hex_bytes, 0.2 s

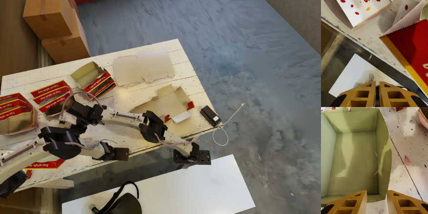R -430 828 302, -73 68 -9, 0 13 99, 20. L -569 771 59, -25 94 24, 62 -3 78, 2. Camera 989, 1 89 46, 100 -2 0

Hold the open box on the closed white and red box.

800800800800800800C877EF7FD8437CF7D67E4FC9
